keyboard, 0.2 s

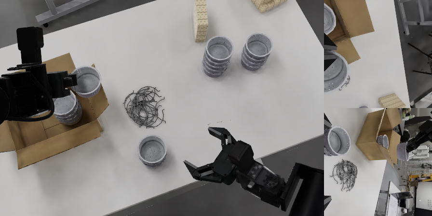R 83 959 264, -75 35 56, 59 0 80, 96. L -220 887 409, 26 81 52, 96 -27 -6, 7. Camera 1105, 0 94 35, 100 0 0

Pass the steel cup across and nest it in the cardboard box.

R> d4 f4 s7 k1 l1 L> a5 s1 x7
